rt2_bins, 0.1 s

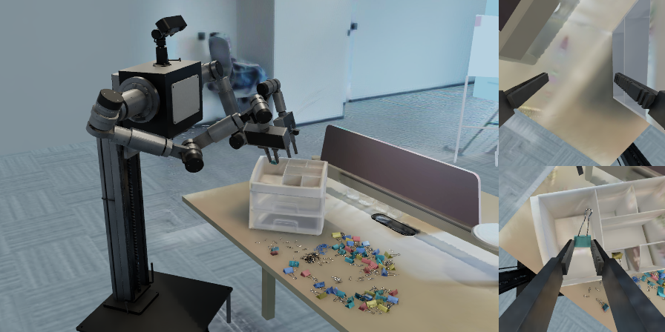R 383 138 263, 5 52 -85, 100 -9 0, 23. L 391 391 206, 29 -3 -96, 1 -100 4, 92. Camera 944 -1678 932, -32 88 -34, 94 34 0

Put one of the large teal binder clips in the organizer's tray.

0 128 127 122 128 128 127 202 128 128 128 128 128 128 0
